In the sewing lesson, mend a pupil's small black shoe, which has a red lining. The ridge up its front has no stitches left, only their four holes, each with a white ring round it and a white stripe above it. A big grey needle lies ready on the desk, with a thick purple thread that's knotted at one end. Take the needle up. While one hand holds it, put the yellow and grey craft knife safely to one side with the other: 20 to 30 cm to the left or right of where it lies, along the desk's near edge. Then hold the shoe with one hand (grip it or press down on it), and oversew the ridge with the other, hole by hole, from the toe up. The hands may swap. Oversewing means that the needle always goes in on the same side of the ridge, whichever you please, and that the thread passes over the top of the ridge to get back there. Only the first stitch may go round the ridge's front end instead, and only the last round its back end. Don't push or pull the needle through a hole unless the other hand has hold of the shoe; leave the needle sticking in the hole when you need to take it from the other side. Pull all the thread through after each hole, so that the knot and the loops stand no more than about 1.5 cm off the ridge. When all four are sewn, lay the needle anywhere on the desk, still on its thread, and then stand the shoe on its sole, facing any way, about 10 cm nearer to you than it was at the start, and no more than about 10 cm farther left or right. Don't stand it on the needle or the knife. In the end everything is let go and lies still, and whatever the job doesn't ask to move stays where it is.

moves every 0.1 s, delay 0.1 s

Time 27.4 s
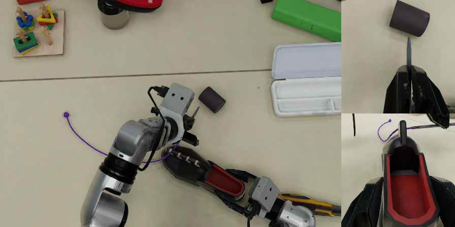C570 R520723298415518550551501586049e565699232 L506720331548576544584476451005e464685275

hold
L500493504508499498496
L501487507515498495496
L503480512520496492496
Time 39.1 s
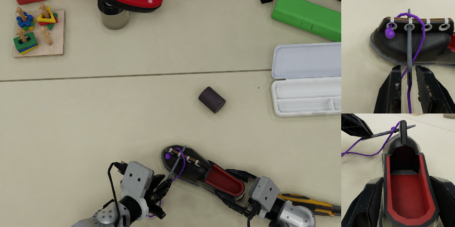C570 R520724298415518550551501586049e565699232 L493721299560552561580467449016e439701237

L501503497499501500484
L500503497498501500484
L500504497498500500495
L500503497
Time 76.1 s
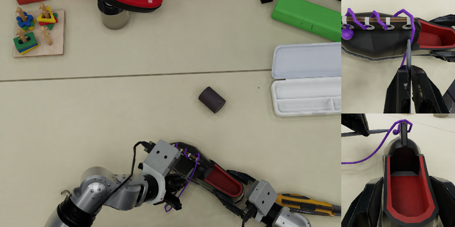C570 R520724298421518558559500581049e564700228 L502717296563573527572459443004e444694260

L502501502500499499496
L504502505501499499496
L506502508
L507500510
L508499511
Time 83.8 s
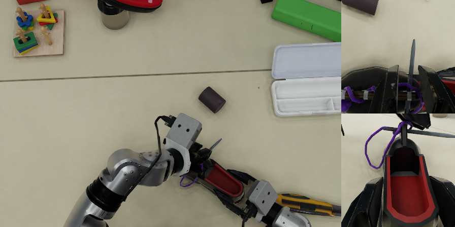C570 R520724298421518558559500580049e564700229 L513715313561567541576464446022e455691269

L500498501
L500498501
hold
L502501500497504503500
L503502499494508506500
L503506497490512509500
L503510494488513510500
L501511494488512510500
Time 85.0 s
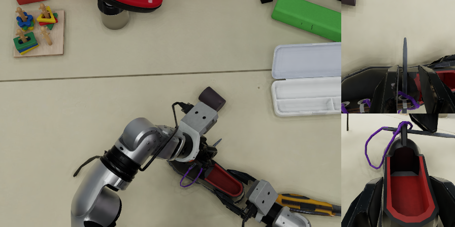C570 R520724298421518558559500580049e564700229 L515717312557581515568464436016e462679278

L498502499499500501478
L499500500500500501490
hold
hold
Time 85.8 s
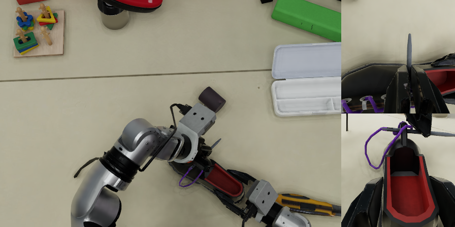C570 R520724298421518558559500580049e564700229 L515717312557580519571464439005e460682276

L498494504510487491496e483523484
L504494509507491494496e494509494
L511495514504496497496
L514498520
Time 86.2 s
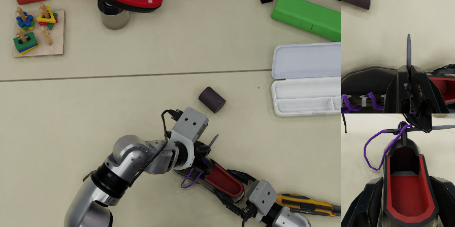C570 R520724298421518559560500580049e564700229 L515716315559574532575465443005e458686274

L515499521
L514500521
L514500520
L508501514
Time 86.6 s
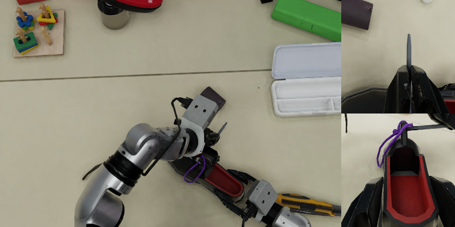C570 R520724298421518559560500580049e564700229 L521715321560573532574464443004e463682277

L502502508
L498502504
L499500503
L500494505508497498496
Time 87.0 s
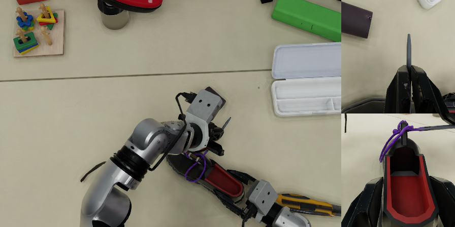C570 R520724298421518558559500580049e564700229 L521715323560573533575464444004e465681277

L501489508515495496496
L504483513521494494496
L505479517523493495496
L506474522523491496496
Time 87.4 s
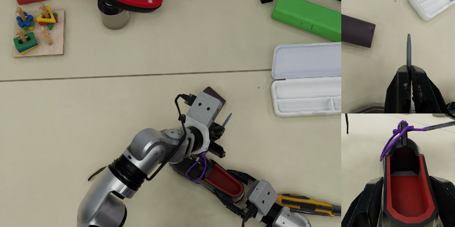C570 R520724298421518559560500580049e564700229 L523712326560564548576471442005e464684276

L507473524522490497496
L509468528522490498496
L509464529521490498496
L508458532521489498496
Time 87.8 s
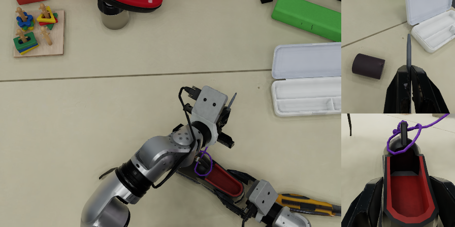C570 R521724298421518559560500580049e564700229 L526700336554546570583485446005e467684276

L507457533521488498496
L506463530516491499496
L505472526511494500496
L504481521505496500496
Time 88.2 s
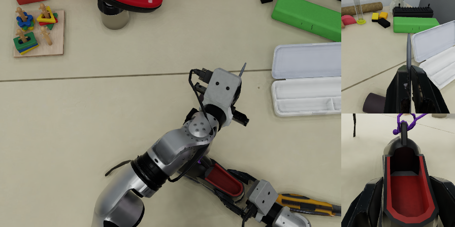C570 R520724298421518558559500580049e564700229 L528688345547533581587493452005e473679278

L505486518503498500496
L502493511
L499496507
L499497503
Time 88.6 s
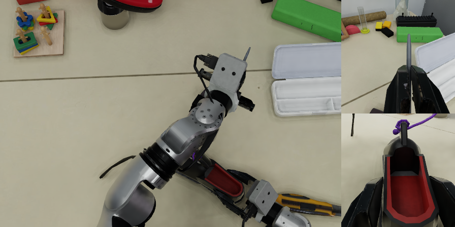C570 R520724298421518559559500580049e564700229 L530687348547533582588493453005e476675279

L499497502
L500496501
L500496501
L500496501
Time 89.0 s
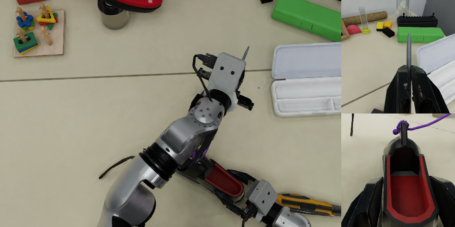C570 R520724298421518559559500580049e564700229 L529687349546533582588494453005e476675279

L501497500
hold
hold
hold
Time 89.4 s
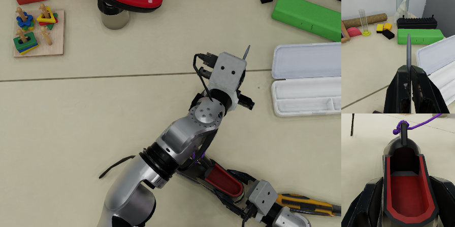C570 R520724298421518559559500580049e564700229 L530686349547532583588494453005e476675279

hold
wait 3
L488514495495495503496
L476527489490490505496
L468537484485487506496
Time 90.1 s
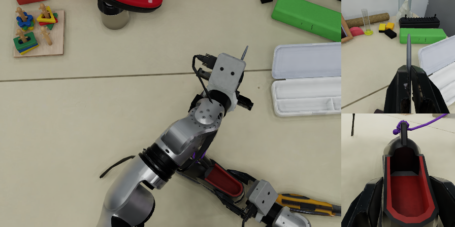C570 R520724298421518559559500580049e564700228 L526689348541536584591495458005e475677278

L468538482484487506496
R500495496 L469537482485487507496
R500490492 L468537482485487507496
R499489487500497501490 L467538482484487507496
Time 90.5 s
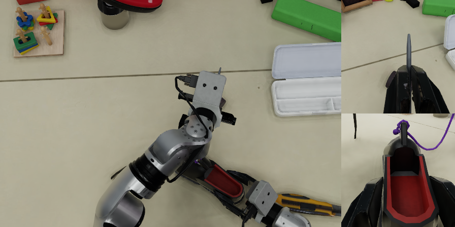C570 R520723296420519557558500581049e565699227 L515702341524553581597496474005e471684276

R500491486500495501490 L466539482484487507496
R499495483500492501490 L466543482483489506496
R499496481501491501490 L466546481482491506496
R499497481501491501490 L472545484483495504496
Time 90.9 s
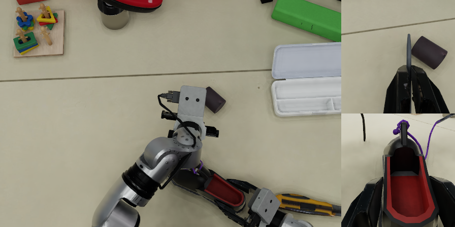C570 R520721290416519551552501586049e567697225 L503716335508569572599500489005e468689273

R500498481501491500490 L479544485485499502496
R500498488501494500490 L487536490490500501496
R501498495 L494529493494501501496
R501499500 L499518496
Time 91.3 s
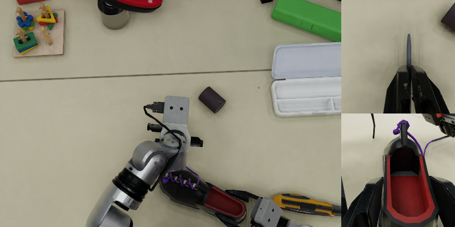C570 R519721285412518543544500590049e568695224 L497727332506577564600500491005e465692271

R502499500 L500511497
R502500501 L501507497498500500521
R502500501 L501506496498500500521
L501505496499500500515
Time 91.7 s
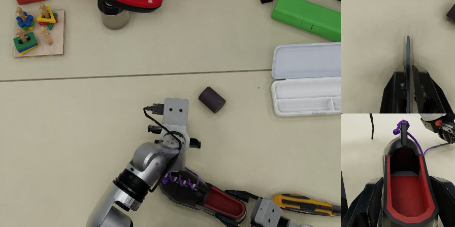C570 R520721285412518543544500590049e568695224 L497729332505577563600501491023e466692271

L501504496
L501503497
L501502499
hold
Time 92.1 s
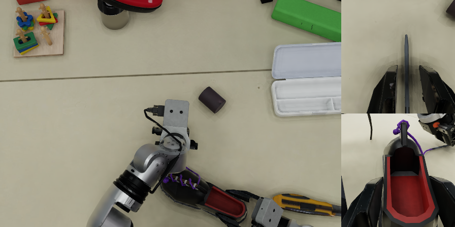C570 R520721286412518544544500590049e568695224 L497730331506577563600501491024e465692271

L497482498
L494462498
R500503500 L481456492502501498509
R500506500 L466462488505501498509e477509490
R500508500 L455471483507501498514e469515481
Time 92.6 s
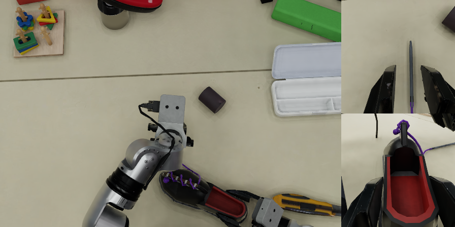C570 R520722286412518544545501589049e568696224 L489718328505576565600501492034e459693268

R498509499 L454474482508502498510
R498507498 L450475484509501499513
R498504498 L453477482509501498509
R498502499 L471484488506501498505
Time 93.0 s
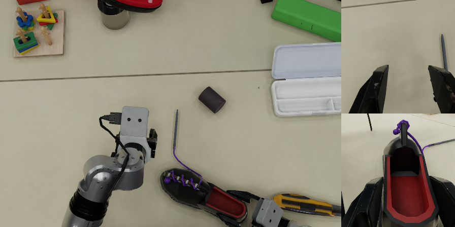C570 R521723286412518545545501589049e567696224 L473712322505570571600501492048e451696262

R497501499 L488490495504501498500
R497501499 L501496499
R497501499
R498501499 L497500499
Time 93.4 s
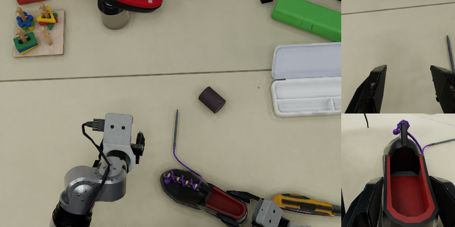C570 R520723286412518544545500589049e567696224 L471709321507567573600500491049e446696259

L497501499
L498501500
hold
hold
